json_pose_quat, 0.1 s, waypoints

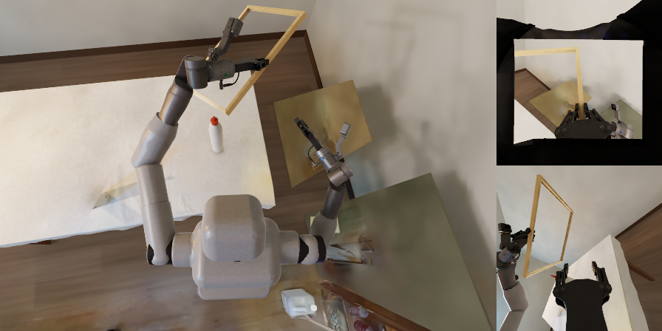R 477 -249 306, 84 54 0, 31 -49 -82, 59. L 597 -90 500, 47 -82 -33, -65 -57 50, 12. Camera -3 9 1218, 31 -6 -95, -1 -100 6
{"right": {"position": [0.477, -0.249, 0.306], "rotation": [0.486, -0.695, 0.136, -0.512], "gripper": 0.059}, "left": {"position": [0.597, -0.090, 0.500], "rotation": [0.419, 0.790, -0.198, 0.402], "gripper": 0.012}}

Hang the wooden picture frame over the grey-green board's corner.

{"right": {"position": [0.490, -0.223, 0.327], "rotation": [0.521, -0.676, 0.171, -0.491], "gripper": 0.058}, "left": {"position": [0.626, -0.099, 0.518], "rotation": [0.495, 0.765, -0.141, 0.388], "gripper": 0.000}}
